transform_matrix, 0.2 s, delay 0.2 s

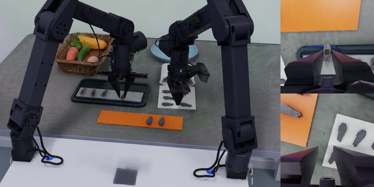R 298 -122 41, 0 0 -100, 96 28 0, 26. L 295 63 50, -3 1 -100, 5 100 0, 13. Camera -820 -138 761, 84 11 -53, 12 -99 0
right matrix: -0.280 0.960 -0.004 0.298 0.960 0.280 0.004 -0.122 0.005 -0.003 -1.000 0.041; gripper: 0.026
left matrix: -0.998 0.054 -0.027 0.295 0.054 0.999 0.006 0.063 0.027 0.004 -1.000 0.050; gripper: 0.013

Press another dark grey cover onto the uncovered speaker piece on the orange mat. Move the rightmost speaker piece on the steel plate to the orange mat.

right matrix: 0.170 0.985 -0.014 0.327 0.986 -0.169 0.005 -0.151 0.002 -0.014 -1.000 0.036; gripper: 0.027
left matrix: -0.997 0.071 -0.019 0.219 0.071 0.997 0.008 0.005 0.019 0.006 -1.000 0.040; gripper: 0.008
